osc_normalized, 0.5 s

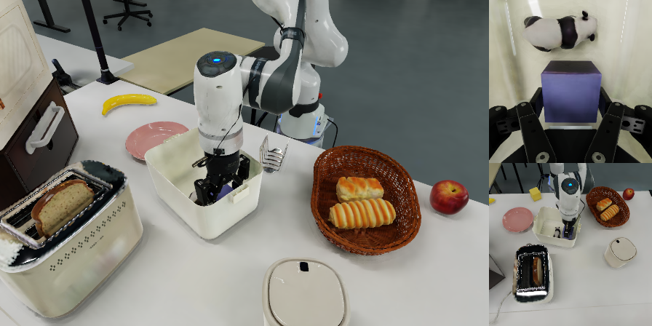R 596 105 47, 0 0 -100, -98 20 0, 69. Camera 1011 460 626, -62 -44 -65, -58 81 0

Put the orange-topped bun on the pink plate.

[-0.002, 0.001, 0.601, 0.000, 0.000, 0.000, -0.53]
